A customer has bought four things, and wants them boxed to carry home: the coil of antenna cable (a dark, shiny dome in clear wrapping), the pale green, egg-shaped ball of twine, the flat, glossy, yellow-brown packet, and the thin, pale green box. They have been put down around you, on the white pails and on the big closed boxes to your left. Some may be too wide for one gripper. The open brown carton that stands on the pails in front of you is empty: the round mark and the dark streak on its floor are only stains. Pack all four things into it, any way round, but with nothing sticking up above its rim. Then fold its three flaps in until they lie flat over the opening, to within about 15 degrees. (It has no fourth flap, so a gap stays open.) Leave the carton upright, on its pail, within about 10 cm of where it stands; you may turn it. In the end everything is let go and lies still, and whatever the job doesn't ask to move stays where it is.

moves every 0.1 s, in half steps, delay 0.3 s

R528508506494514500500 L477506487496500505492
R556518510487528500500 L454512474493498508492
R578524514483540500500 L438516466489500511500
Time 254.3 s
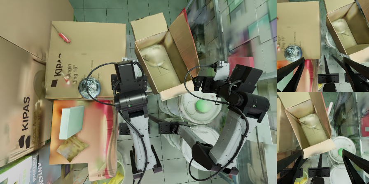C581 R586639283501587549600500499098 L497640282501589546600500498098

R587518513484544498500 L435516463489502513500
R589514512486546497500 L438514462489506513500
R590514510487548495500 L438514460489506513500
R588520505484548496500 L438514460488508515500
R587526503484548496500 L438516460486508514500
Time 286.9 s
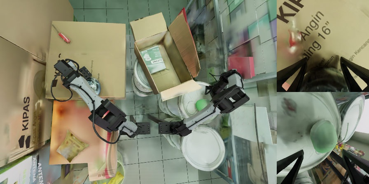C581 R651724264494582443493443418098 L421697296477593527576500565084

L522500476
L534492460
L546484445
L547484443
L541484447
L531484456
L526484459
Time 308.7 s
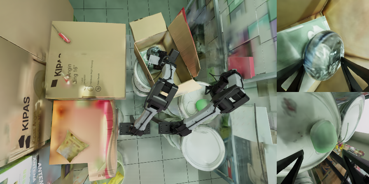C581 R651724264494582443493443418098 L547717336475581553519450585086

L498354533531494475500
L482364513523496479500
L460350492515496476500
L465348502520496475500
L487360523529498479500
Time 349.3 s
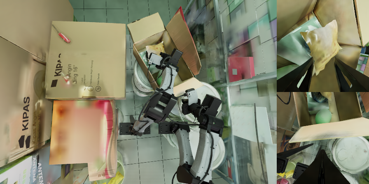C581 R578679260485588545595500531000 L549701334488578561524442578053

L498472510507498498500
L499490504
hold
hold
hold
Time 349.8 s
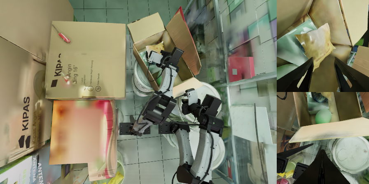C581 R578679260485588545595500531000 L549695336490575566523437575053

L500498504
L500498504
L500498504
hold
hold
L502506501
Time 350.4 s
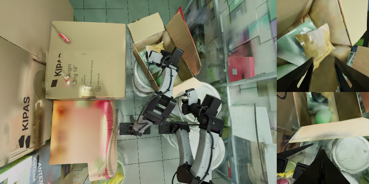C581 R578679260485588545595500531000 L549694336489574566523437575053

L500506500
L500506500
L501506498
L480498520502510505495
L459490540505518510495
L445486556507526515492
L440484557506532519492
L447486555507538522492
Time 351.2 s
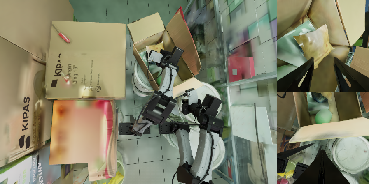C581 R578679260485588545595500531000 L546692339489573568524436573048

L451490550504540523492
L450490547506542524492
L448488547508544524492
L447488544509546527492
L448488542509546527492
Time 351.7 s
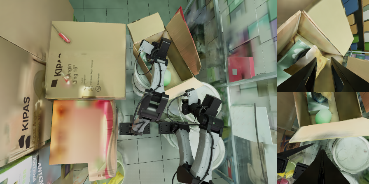C581 R578679260485588545595500531000 L531687351491566574541434563033

L448488540510548529492
L449486539513548528492
L458488533514546526492
L469492527512542524492
L467492526514544526494
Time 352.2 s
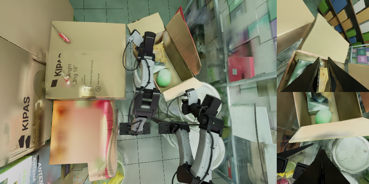C581 R578679260485588545595500531000 L516682360497559581562438547018

L457490529517546530495
L445492528520548531495
L441498525520550533495
L452510520519552535500
L463516518521554536500
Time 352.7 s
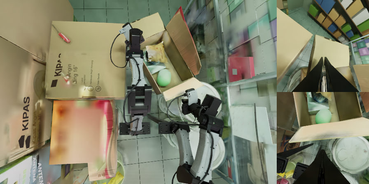C581 R578679260485588545595500531000 L502679366504550587579445527001

L475524514522556534500
L482530513522556534506
L492538510522556534500
L499542508523556534500
L511542504524556533500
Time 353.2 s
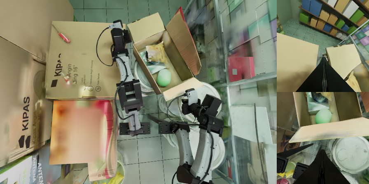C581 R578679260485588545595500531000 L488682370517541589592461501000

L519544501524556533500
L535536498525556531500
L546528496527556530500
L559522507527552525500
L566520518524546522500
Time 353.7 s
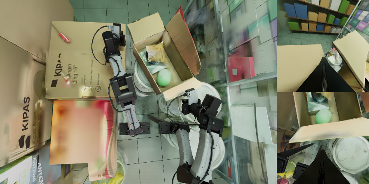C581 R578679260485588545595500531000 L486691372534536587594481471000

L568524536518534515500
L573526549512524509500
L578520548505518504500
L572514542502514501500
L549484516499510502500
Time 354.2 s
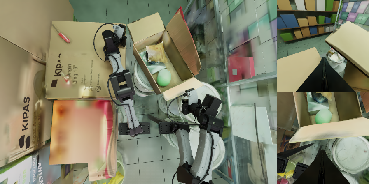C581 R578679260485588545595500531000 L493695379547530583588498452000

L536458496499508502500
R499518515 L537436475499510504500
R498536529500498500500 L538408461500512506500
R498542527498496499500 L540398462506512507500
R493534523 L551396451507514509500
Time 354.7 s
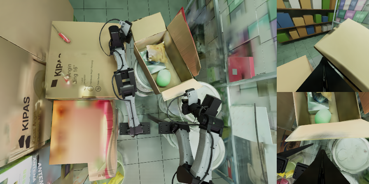C581 R578680261485588546595500531000 L500697382549536579586494449000

R491520529499496502500 L559414433501514509500
R492514533499496502500 L564428421496516509500
R485492533499496502500 L568444416496516511500
R481470533501496503500 L571456413498516512500
R480444542508496501500 L572470410496516511500
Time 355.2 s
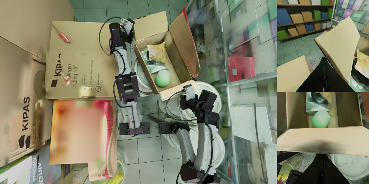C581 R578686268484588545594499534000 L504684373548542577586495449000

R476436559513498500500 L573484408495516509500
R470446568510498502500 L573492408495514509500
R469454572507500503500 L571496407493514508500
R466472579510500502500 L565510411491514507500
R465488581512502502500 L554518420493512508500
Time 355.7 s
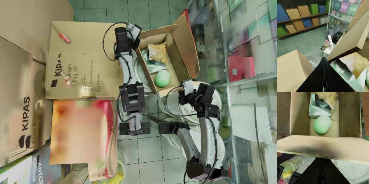C581 R573682275481588543592501538000 L512680357547551572585498447000

R466500573509502504500 L541526430493508508500
R475498555507502503500 L532522444495508507500
R484488537506502502500 L525508462499506504500
R491480524508502501500 L518496475503506503500
R489490528510502502500 L517500477503506503500
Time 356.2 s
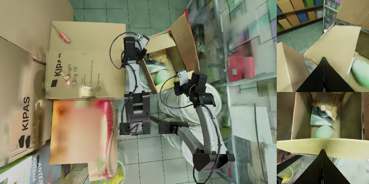C581 R567683287479587545592501540000 L520685344547558566583497444000

R488500532510500502500 L520506475501508503500
R486514525 L520510475501508503500
R486522514 L519508477502508501500
R486524508 L519508477502508501500
R489520507 L520504480502508501500
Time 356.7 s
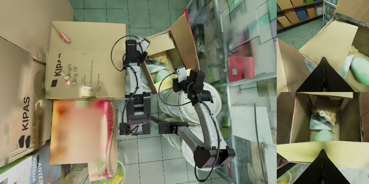C581 R566684293479584550592500539000 L521688341545561565583498444000

R492520505 L519508479499508502500
R492520504500500500500 L519514477499508502500
R491522501 L519518477497508501500
R491520501 L520522475497508501500
R492516499 L520522475497508501500
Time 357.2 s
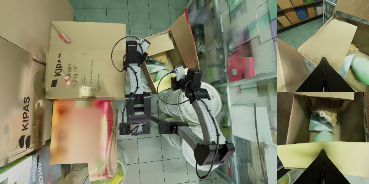C581 R565687295478584550592500539000 L521689341545561565583499444000

R494510500 L520522475496508500500
R494506500 L520522475496508500500
R494506500 L520520475496508500500
R494506500 L520522475496508500500
R494506500 L520522475496508500500
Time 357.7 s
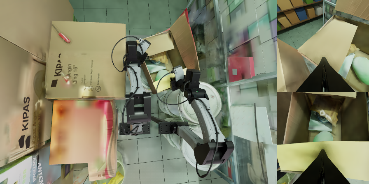C581 R565689295478584550592500540000 L521689341545561566583500444000

R496504499 L519520477494506500500
R496504499 L516520480494506500500
L510518485493504497500
L506518489494502498500
L505516491494502498500
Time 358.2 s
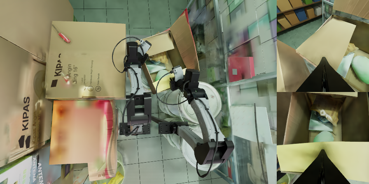C581 R564689295478584550592500540000 L522689340545561565581502442000

L505516491494502498500
L504514495
L505514493
L504514495
L504514495
L504514495
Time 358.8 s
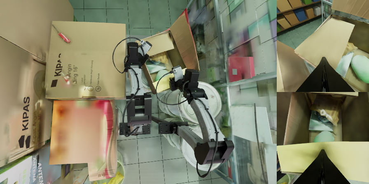C581 R564690295478584549592500540000 L523689339546561565581502442000

L504514495
L504514495
L504514495
L503514497
L503514497
R505470493 L503514497
R509440486 L503514497
R535428481502504505500 L503514497
R555412491512508509500 L503512497
R568420485511508511500 L503512497
R566436482508506514500 L501514496
R568444483508506514500 L503512497
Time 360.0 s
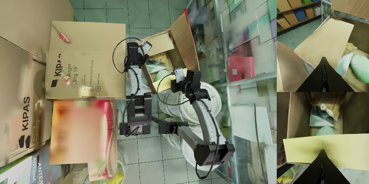C581 R569686290480587544594504535000 L523689339546561565581501441000

R566448482510506514500 L501512496
R568450489511504517500 L501512496
R570452494513504518500 L501512496
R573458500513504518500 L501512496
R573462510516504521500 L501512496
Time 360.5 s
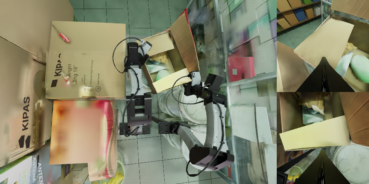C581 R585681283478587543597514521000 L523689339546561565581501441000

R574462524518504522500 L501514496
R574462530519504522500 L501512496
R566462546522504527500 L501512496
R559460559525502531500 L501514496
R542460576526500533500 L501512496
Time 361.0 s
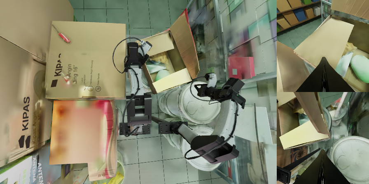C581 R603679283471583547595528510000 L523689339546561565581501441000

R530458586527500536500 L501512496
R508458593526498538500 L501512496
R495458594524498539500 L501512496
R486458595521498540500 L501512496
R478456599520496537500 L501512496
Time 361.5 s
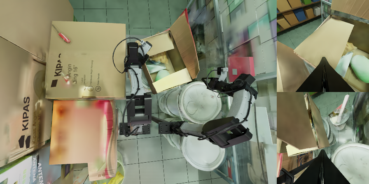C581 R613678296457572555588546510000 L523689339546561565581501441000

R474454597519496539500 L501512496
R471454594518496539500 L501512496
R467454592515496540500 L501512496
R463454588515494540500 L501512496
R466456575513494535500 L501512496
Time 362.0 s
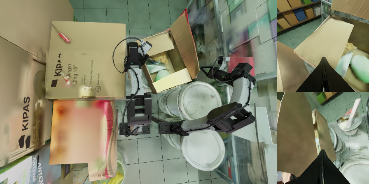C581 R609677314441557558576563516000 L523689339546561565581501441000

R456450548513494528500 L501512496
R450442526514496520500 L501512496
R437440502514494509500 L501512496
R427442477511494504500 L501512496
R423438467518492492500 L501514496
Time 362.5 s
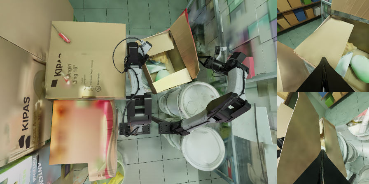C581 R602674328431543559565572523000 L523689339546561565581501441000

R420442463523490483500 L501514496
R419466461522488476500 L501512496
R420488462521488472500 L501512496
R426508464520488469500 L501512496
R432518466519488467500 L501512496
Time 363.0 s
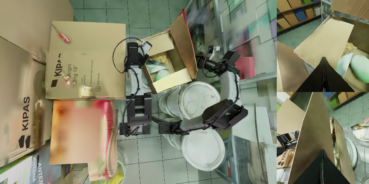C581 R586669323430542558568565534000 L523689339546561565581501441000

R439530469520486465500 L501514496
R449536472520486463500 L501512496
R469522480515490471500 L501512496
R480520486514490473500 L501512496
R486516491518490475500 L501512496
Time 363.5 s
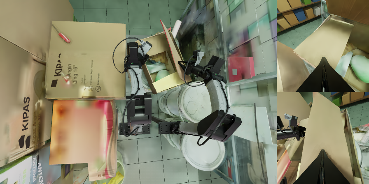C581 R570677317434550556575547546000 L523689339546561565581501441000

R488510491516492480500 L501512496
R490508492513492482500 L501512496
R493502495513492483500 L501512496
R493502495513492483500 L501512496
R495500496514492486500 L501512496
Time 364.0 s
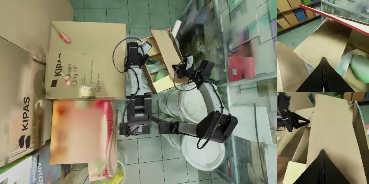C581 R567685315438556555578536551000 L523689339546561565581501441000

R497496497512494490500 L501512496
R498494499510494491500 L501512496
R496496499510492491500 L501512496
R496498499510492491500 L501512496
R496502499510492491500 L501512496
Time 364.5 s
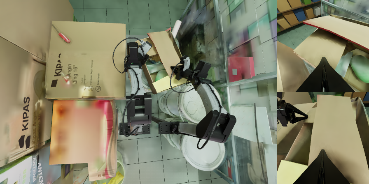C581 R566688314440559555579529554000 L523689339546561565581501441000

R498500499507494492500 L501512496
R498496499506496496500 L501514496
R500494500505496498500 L501512496
R499494497505496498500 L501512496
R499494497505496498500 L501512496
